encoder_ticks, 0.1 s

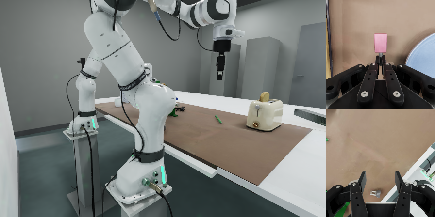R joints -9 -35 -2 -133 -1 96 47, 356 -471 300, -1 0 -100, -82 -57 1, 57. L joints -8 26 16 -99 -8 124 6, 647 539 63, 0 0 -100, 16 -99 0, 8. Camera -346 -914 327, 62 75 -22, 77 -64 0
1941,1645,2026,537,2037,3145,2582,57,1961,2340,2229,921,1952,3456,2119,8

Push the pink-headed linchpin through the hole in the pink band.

1942,1644,2026,539,2042,3140,2584,55,1960,2329,2228,909,1951,3461,2123,0
